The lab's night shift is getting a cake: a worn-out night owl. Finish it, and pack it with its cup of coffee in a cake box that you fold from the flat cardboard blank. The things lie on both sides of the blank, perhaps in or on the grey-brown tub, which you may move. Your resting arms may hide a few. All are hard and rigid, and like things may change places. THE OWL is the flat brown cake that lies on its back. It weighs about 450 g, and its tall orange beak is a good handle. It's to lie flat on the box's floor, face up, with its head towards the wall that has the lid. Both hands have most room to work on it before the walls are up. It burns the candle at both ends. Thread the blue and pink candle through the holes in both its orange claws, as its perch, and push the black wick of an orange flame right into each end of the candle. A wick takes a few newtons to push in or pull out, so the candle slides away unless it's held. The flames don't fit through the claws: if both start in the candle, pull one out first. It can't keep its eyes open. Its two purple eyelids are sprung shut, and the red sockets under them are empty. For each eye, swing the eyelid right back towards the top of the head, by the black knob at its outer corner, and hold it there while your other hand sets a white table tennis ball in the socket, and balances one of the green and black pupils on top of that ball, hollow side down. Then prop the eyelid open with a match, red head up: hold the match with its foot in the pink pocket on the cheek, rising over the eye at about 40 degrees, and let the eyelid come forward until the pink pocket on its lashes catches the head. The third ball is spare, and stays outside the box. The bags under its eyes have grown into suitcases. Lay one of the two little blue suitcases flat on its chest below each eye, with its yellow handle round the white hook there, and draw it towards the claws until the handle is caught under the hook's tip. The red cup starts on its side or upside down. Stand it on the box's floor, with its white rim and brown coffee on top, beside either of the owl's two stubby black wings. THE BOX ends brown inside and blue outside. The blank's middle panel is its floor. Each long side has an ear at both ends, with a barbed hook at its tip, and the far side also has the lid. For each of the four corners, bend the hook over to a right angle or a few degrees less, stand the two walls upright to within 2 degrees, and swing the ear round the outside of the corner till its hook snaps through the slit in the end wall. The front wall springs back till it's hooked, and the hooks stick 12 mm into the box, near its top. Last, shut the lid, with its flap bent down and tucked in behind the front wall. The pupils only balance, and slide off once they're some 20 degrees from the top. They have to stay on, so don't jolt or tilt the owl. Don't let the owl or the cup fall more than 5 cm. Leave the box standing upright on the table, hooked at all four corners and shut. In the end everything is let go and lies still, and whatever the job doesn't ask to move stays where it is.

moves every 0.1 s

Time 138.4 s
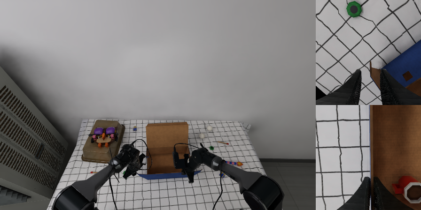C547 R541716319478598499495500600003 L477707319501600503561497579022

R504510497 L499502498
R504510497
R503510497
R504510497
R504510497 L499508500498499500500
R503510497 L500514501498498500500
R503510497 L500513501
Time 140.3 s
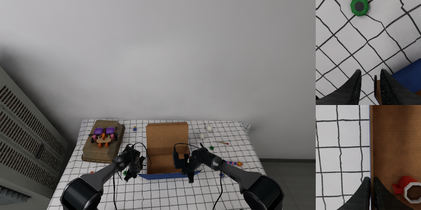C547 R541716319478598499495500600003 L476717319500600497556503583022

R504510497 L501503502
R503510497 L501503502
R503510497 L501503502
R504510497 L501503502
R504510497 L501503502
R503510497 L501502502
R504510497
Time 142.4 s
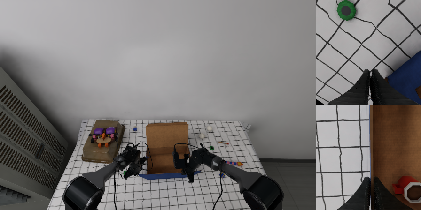C547 R541716319478598499495500600003 L477717320501600497572502570003

R504510497 L504499505501523500498
R503510497 L503499505500524500498
R504510497 L504499505500524500498
R504510497 L504499505500524500498
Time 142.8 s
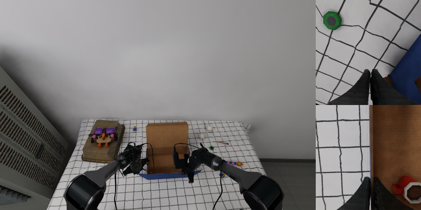C547 R541716319478598499495500600003 L478717322501600498587501550003

R503510497 L504499504500524500498
R504510497 L504499503500524500498
R504510497 L504499503500524500498
R503510497 L503499503500524500498
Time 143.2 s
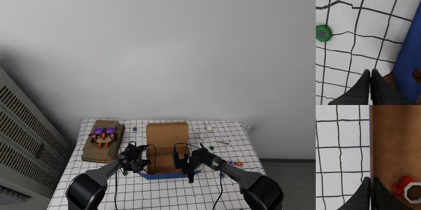C547 R541716319478598499495500600003 L479717323501600498596500527002

R504510497 L503499503500524500498
R504510497 L503499503500524500498
R504510497 L503499502500524500498
R504510497 L503499502500524500498
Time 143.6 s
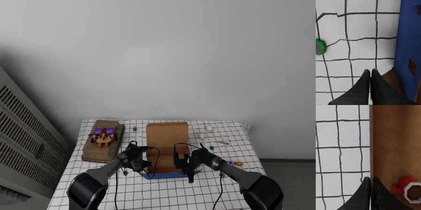C547 R541716319478598499495500600003 L480717323501600498600499502002

R504510497 L504499502500524500498
R504510497 L504499502500524500498
R504510496 L504499502500524500498
R504510496 L502500501500517500498
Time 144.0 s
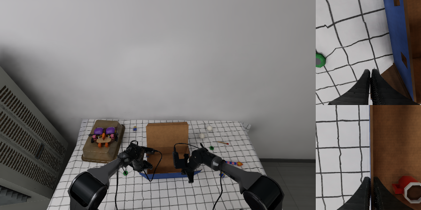C547 R541716319478598499496500600003 L481717324501600497597498478002

R504509497 L501500501500509501498
R504509497 L501500501500504501498
R504509497
R504509497
R504509497
R504509497
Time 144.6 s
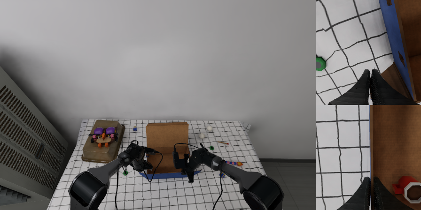C547 R541716319478598499496500600003 L481717324501600497596498474002

R504509497
R504509497 L500499500500501500514
R504509497 L500499499500501500514
R504509497 L500500499500501500510
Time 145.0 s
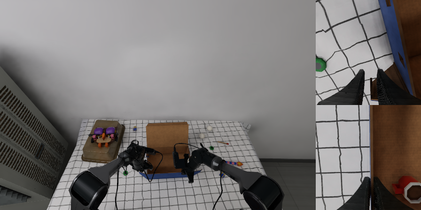C547 R541716319478598499496500600003 L481718324501600497596498473015

R504509497
R504509497
R504509497
R504509497 L499491500
R504509497 L499483501501499500500
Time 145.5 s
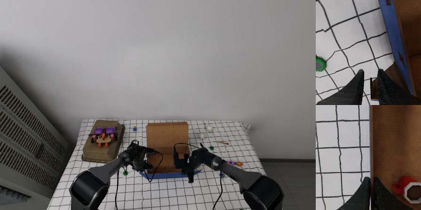C547 R541716319478598499496500600003 L481717324501600496596498472015

R504509497 L499477501
R504509497 L499473502
R504509497 L499480502
R504509497 L499488501
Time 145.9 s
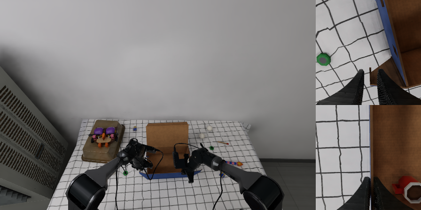C547 R541716319478598499496500600003 L481712324501600497596499471015

R504509497 L499493501
R504509497 L499494501
R504509497 L499494501
R504509497 L499494502
R504509497 L499494502
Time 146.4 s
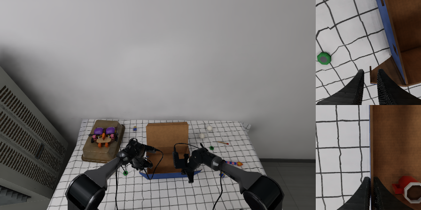C547 R541716319478598499496500600003 L481711324500600497596499471015

R504509496 L499496502
R504509497 L499497501
R504509497 L499497501
R504509497 L499497501
R504509497 L499497501
R504509496 L499497501
R504509496 L499497501
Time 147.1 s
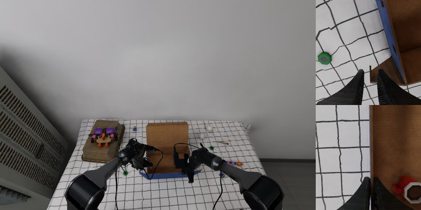C547 R541716319478598499496500600003 L481710324501600497596498472015

R504509497 L499498501
R504509497
R504509497
R504509497 L503500499501492500540
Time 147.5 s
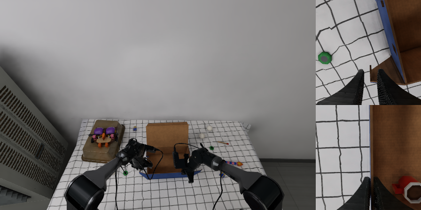C547 R541716319478598499496500600003 L481710324501600498596499473023

R504509497 L506500497501485500540
R504509497 L507500496502479500528
R504509497 L508501495502478500509
R504509497 L508501495502477500500
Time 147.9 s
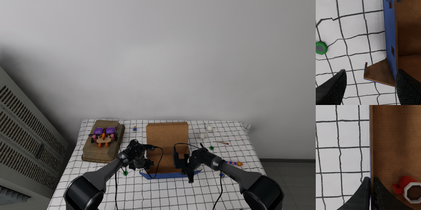C547 R541716319478598499496500600003 L483709323500600499600500495058

R504509497 L507503495502477500500
R504509497 L507503495503477500500
R504509497 L508503495503477500500
R504509497 L508503496503477500500
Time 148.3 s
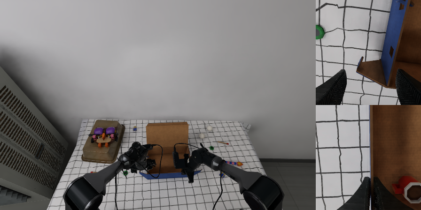C547 R541716319478598499496500600003 L485709321499600501598500521058

R504509496 L508503496503477501500
R504509497 L508503496503477500500
R504509497 L508502496503477500500
R504509497 L508503496503477500500
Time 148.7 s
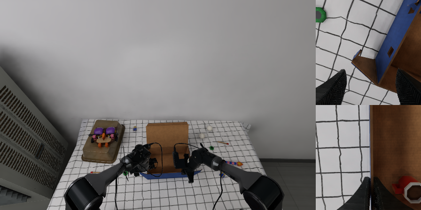C547 R541716319478598499496500600003 L487709320497600504589500546058

R504509497 L507503495502477501500
R504509496 L505503497502485500500
R504509497 L503503498501492500500
R504509497 L502512499
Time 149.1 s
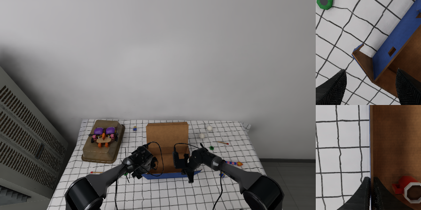C547 R541716319478598499496500600003 L488709319496600506579500561058

R504509497 L502518499
R504509497 L501522499
R504509497 L501521501499505501490
R504509497 L501518503499509501489
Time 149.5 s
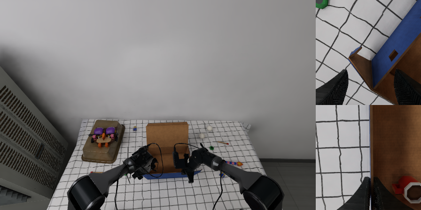C547 R541716319478598499496500600003 L489714320497600506580499560051

R504509497 L501512505500514501487
R504509497 L501509506500517500492
R504509497 L500507504500519500490
R504509496 L501507503500519500493
